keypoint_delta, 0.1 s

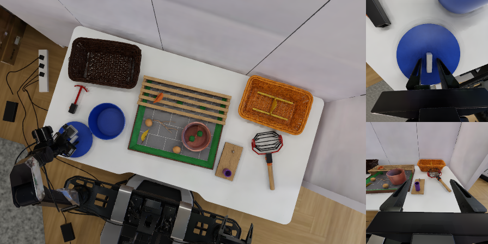R 217 1208 -347, 31 0 95, 95 -1 -31, 98. L -488 1385 -31, 23 94 25, 74 0 -67, 38. Camera 1415, 0 100 4, 100 0 0

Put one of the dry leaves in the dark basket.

L499498500504500497498500503
